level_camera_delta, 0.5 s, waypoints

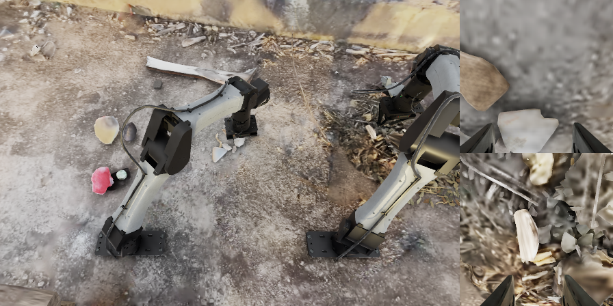R 496 632 433, 1 100 -2, 100 -1 8, 35. L 22 707 423, 0 100 1, 99 -1 13, 55. Camera 733, -2 89 46, 100 2 0

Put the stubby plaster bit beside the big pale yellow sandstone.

R498472495500500500499 L497510498499499501499
